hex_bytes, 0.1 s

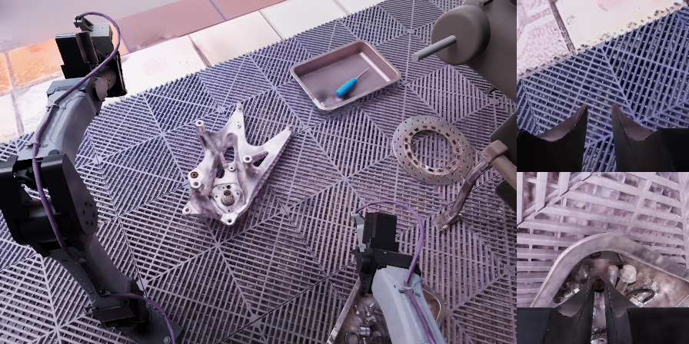R 282 782 142, 34 92 19, 93 -36 4, 9. L -361 608 606, -10 53 84, 99 5 9, 23. Camera 804, 0 87 49, 100 0 0

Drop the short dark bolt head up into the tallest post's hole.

8178047E17FA83781BFFF800800800800800800BC2
